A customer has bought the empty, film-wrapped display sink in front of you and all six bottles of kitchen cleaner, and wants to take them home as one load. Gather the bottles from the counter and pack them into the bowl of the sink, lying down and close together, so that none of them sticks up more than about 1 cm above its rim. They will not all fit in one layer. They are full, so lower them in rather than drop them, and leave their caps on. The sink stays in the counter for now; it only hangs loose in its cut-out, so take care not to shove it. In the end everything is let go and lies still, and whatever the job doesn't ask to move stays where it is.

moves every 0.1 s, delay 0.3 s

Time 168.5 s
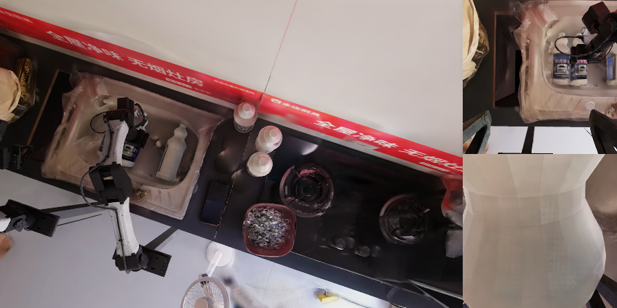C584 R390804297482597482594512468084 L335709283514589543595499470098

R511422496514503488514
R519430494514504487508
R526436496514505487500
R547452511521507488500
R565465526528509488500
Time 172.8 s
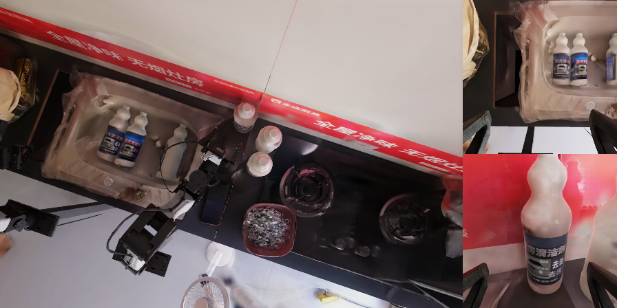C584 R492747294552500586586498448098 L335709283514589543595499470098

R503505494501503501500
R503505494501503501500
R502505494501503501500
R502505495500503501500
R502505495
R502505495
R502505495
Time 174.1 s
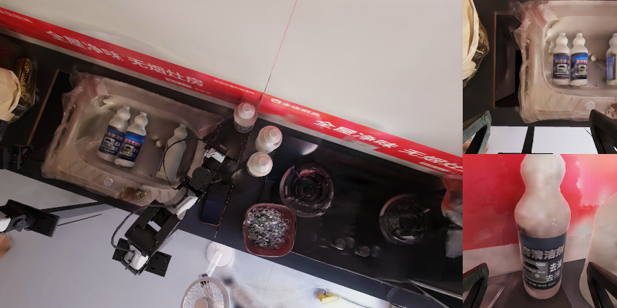C584 R497749298554500584584499446098 L335709283514589543595499470098

R517515521498502504500
R512514518498502504500
R506511511499502504500
R503509507499502503500
R500508503499501503463
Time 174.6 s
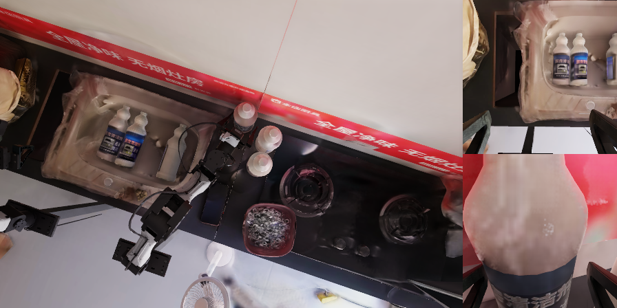C584 R508754311555501583583499445098 L335709283514589543595499470098

R501507502500501503463
R501505501500502502480
R502505501500502502485
R502505501500502502485
R502505501500502502485
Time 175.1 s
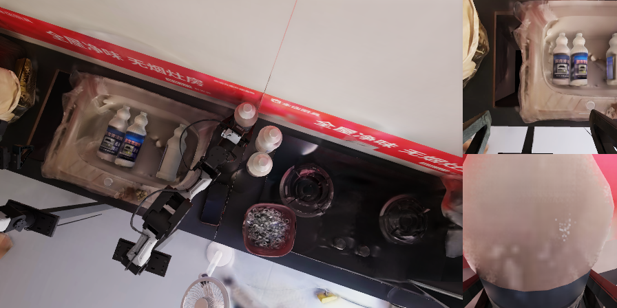C584 R508755312555502584584500445077 L335709283514589543595499470098

R498462493507502497490
R494418485513501492490
R486378475518501489490
R481339470523500484490
R476332478524501490490
R471335486525501496490
R467359492521502505490
R463390499515502512490
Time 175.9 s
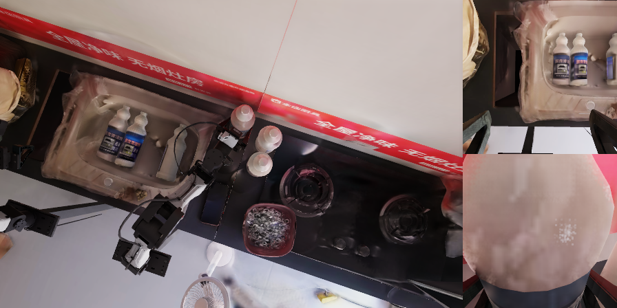C584 R504743307555508583583501445076 L335709283514589543595499470098

R462424504508502518490
R463442503503503520490
R462449498500504519490
R460446495499504517490
R456442494498503514490
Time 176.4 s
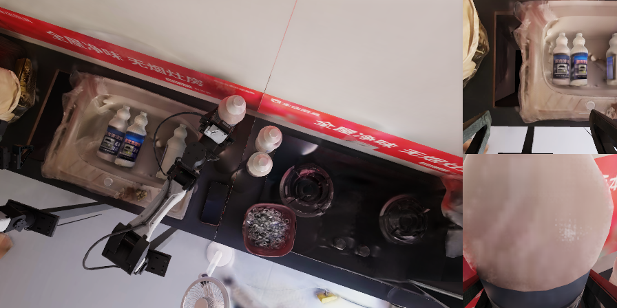C584 R492723308554518582580517443076 L335709283514589543595499470098

R452441495497502511490
R448458497492499510490
R445480498486497510490
R436488493481491509490
R430495490477487509490
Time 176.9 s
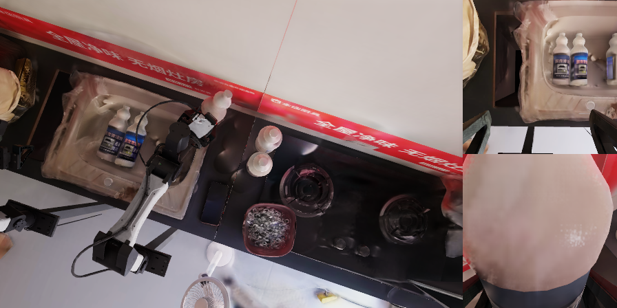C584 R470732308541560569573523436076 L335709283514589543595499470098

R426500482474484509490
R424503476473483509490
R425504468472481509490
R426505462471480508490
R430509459471480508490
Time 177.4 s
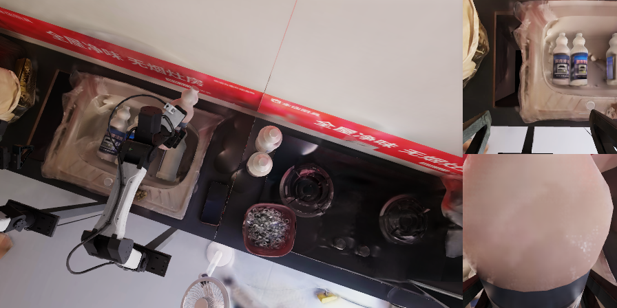C584 R440740303518588544582512444076 L335709283514589543595499470098

R433515456471480508490
R450524465478485507490
R466532475485489505490
R489524487495495502490
R504516496501500500490
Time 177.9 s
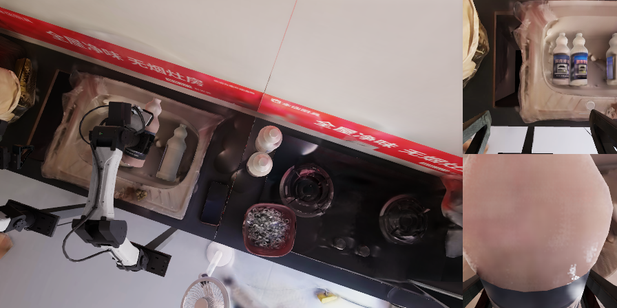C584 R411751290500600508593503464076 L335709283514589543595499470098

R508502503505501499490
R507492506506501499490
R505487504506500499490
R504486501504500499490
R504486498
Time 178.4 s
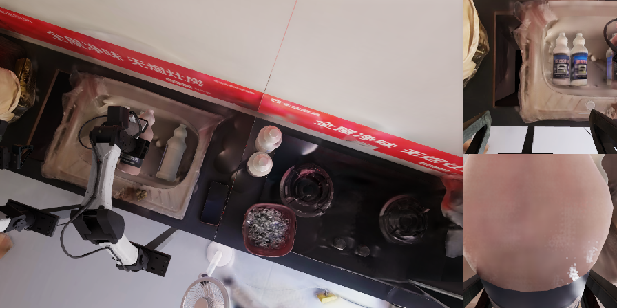C584 R408762287498600502594503467076 L335709283514589543595499470098

R504485497
R504485497
R504485497
R503492492502498498490
R503500487503497497490
R503528489500497497490
R504552497497498498490
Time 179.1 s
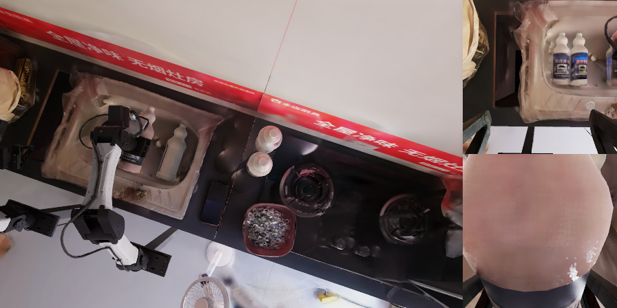C584 R408762288498600503594503467076 L335709283514589543595499470098

R504562508
R503566516
R503566513
R502562510
R502554508
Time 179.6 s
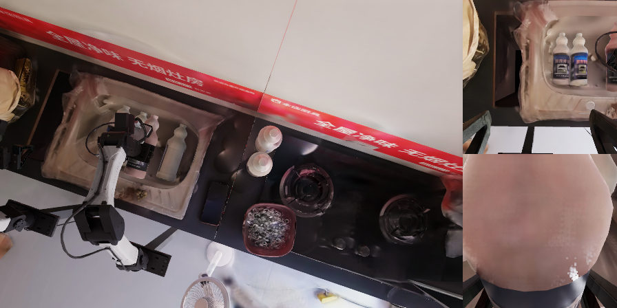C584 R409778284500600499595500469076 L335709283514589543595499470098

R501549507
R501540506
R501534504
R501523502
R501516500
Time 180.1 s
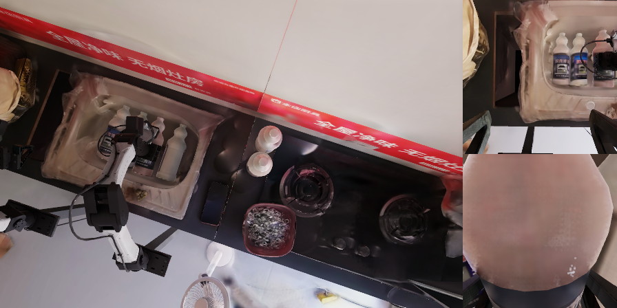C584 R410798286500600500595500469076 L335709283514589543595499470098

R501511498
R501510496
R501510495
R501510494
R501510494
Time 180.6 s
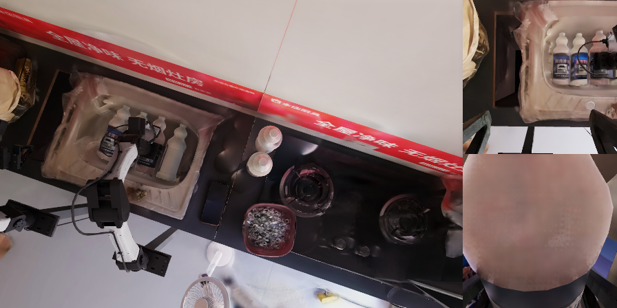C584 R410801288500600503595501469076 L335709283514589543595499470098

R501510494
R497514492496501502490
R492518490495501504490
R492522488495501504490
R491524487494501504490
R492524487494501503490
R493523488494502503490
R494521489495502503514
R495520489495502503509
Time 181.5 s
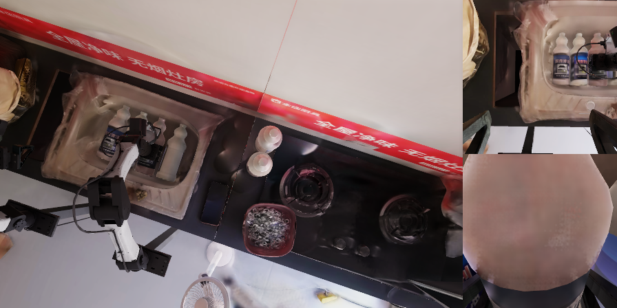C584 R409804287498600500595502469076 L335709283514589543595499470098

R495520489495502502506
R495520488495502502500
R495520487494502502500
R496520487494502502500
R496520486494502502500
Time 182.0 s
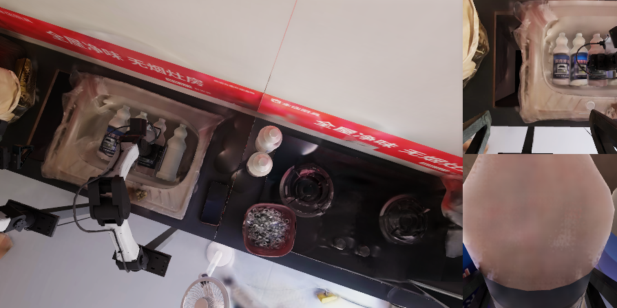C584 R409804287497600501595503469085 L335709283514589543595499470098

R496493489495501502500
R495466492496501502500
R495441492496501502500
R495421495
R495415492497501502514
R495419483494501502514
R510429479495502497508
R524435480497504492500
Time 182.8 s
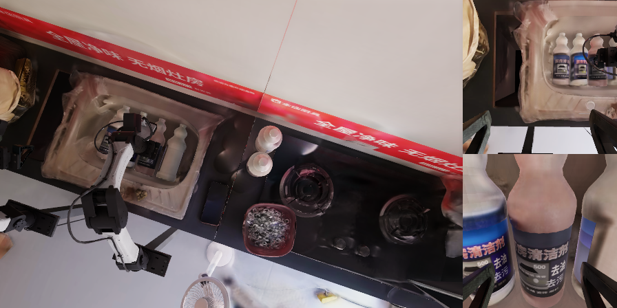C584 R408785290497600505595504469088 L335709283514589543595499470098

R548461489507508485500
R568484499516511480500
R577503503520514477500
R577510511523514476500
R571506517526514476500
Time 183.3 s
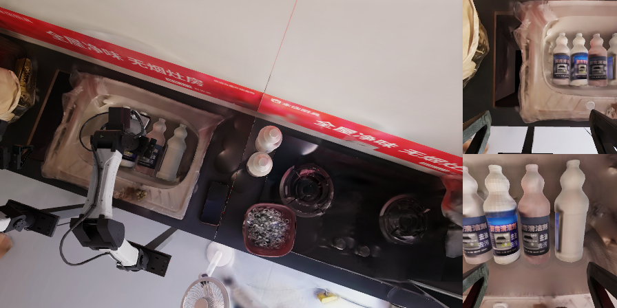C584 R419754288508598517593499463098 L335709283514589543595499470098

R568500517529514476500
R564493513530514476500
R563488510531515476500
R560484504530515476500
R557481499530516477500
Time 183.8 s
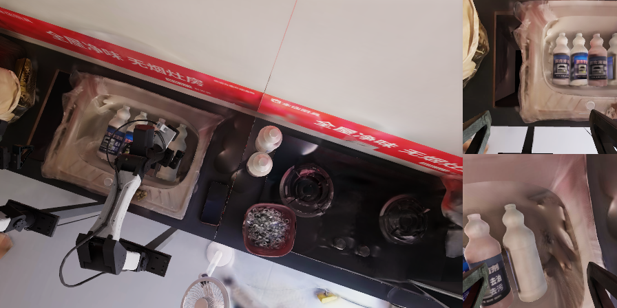C584 R444758286535587534583488446098 L335709283514589543595499470098

R554479491529516477500
R551478486528516478500
R547477479526516478500
R544475474525516478500
R541476467524516478500
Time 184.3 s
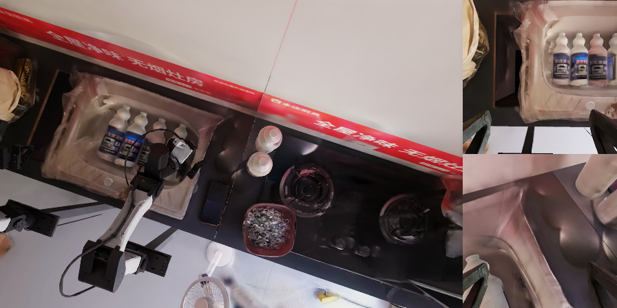C584 R465757281562563547567487427098 L335709283514589543595499470098

R539478462523516478500
R537482458520516479500
R536486457518516480500
R539487478515510483500
R541487499513504487500
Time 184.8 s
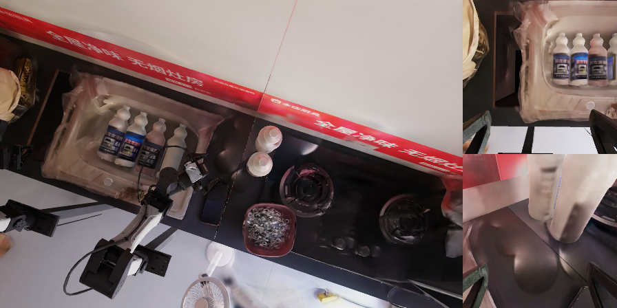C584 R481753267583535543548492413098 L335709283514589543595499470098

R528486510510500490500
R514486514508497493500
R502494509505497496500
R498503507502497498500
R498505506
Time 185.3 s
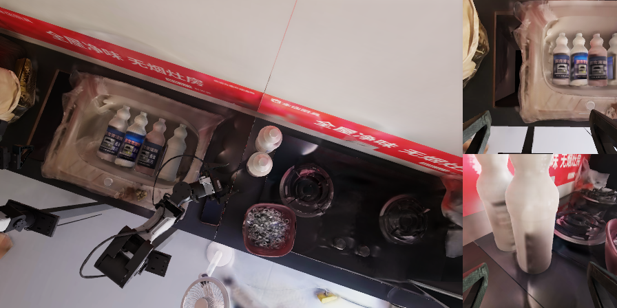C584 R497747259593514534535499406098 L335709283514589543595499470098

R498506505
R498508505
R498508505
R498508505
R498509505
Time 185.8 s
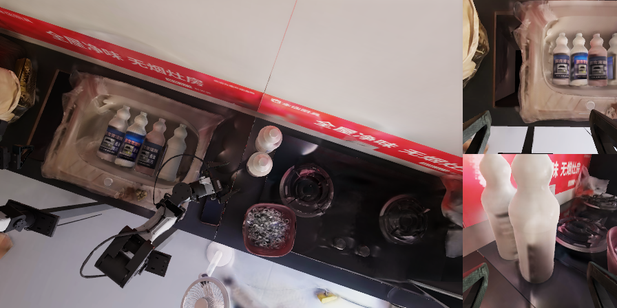C584 R497746259593512535535499406098 L335709283514589543595499470098

R498509505
R498509505
R498509505
R498509505
R498508504
R498504503
R498501502
R498501501
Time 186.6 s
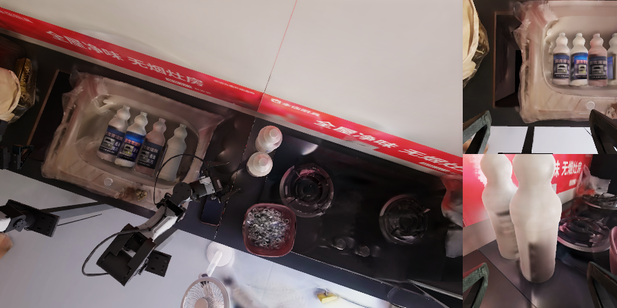C584 R497748260593512536536499407098 L335709283514589543595499470098

R498502501
R499503500
R499503499
R499503499
R499503499
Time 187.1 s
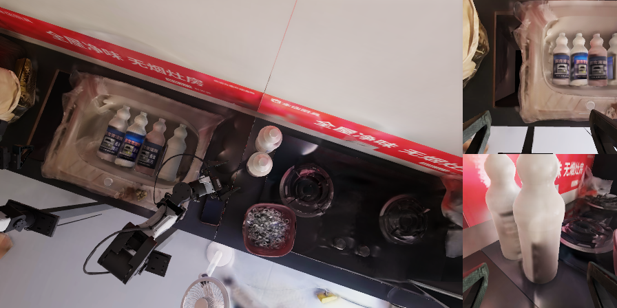C584 R497747261592510537537500407098 L335709283514589543595499470098

R499503499
R499503499
R512510503497500503500
R524517506495500504500
R537518511495500504500
R544516511496501503500
R542513512497500503500
R539512514498500502500
R531511511498499503500
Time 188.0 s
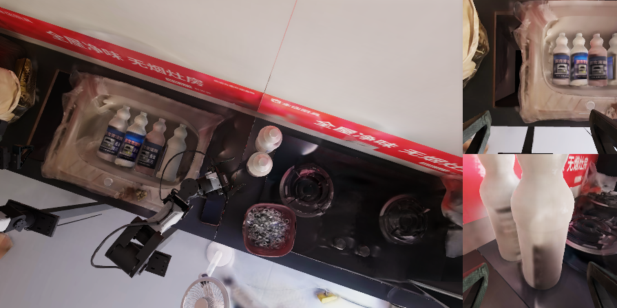C584 R506751264592513537537499407098 L335709283514589543595499470098

R525510508498500502500
R520509504497500503500
R518507503498500502500
R513506501
R509506499
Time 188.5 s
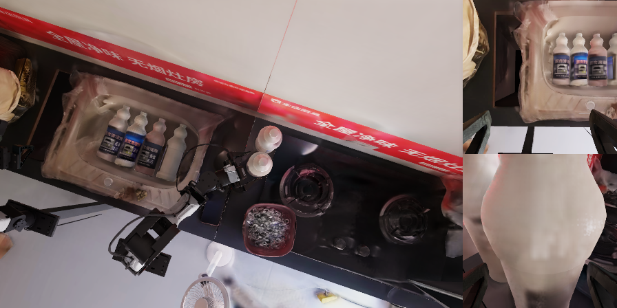C584 R517754270592514537538499407098 L335709283514589543595499470098

R506505498498501502463
R505504498498501502463
R505503499499500502480
R505503498499500501485
R504503499499500501485
